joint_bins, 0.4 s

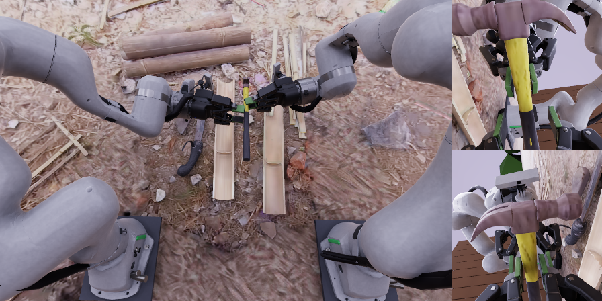R joints 3 39 3 -121 81 89 -68, 432 -34 182, -26 97 0, 0 0 -100, 25. L joints 42 55 -54 -132 -66 127 70, 389 -13 183, -18 -98 0, 0 0 100, 60. Camera -22 19 858, 39 2 -92, 2 -100 -2

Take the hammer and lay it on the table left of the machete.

128 128 128 128 128 128 128 0 125 130 126 129 125 131 130 162
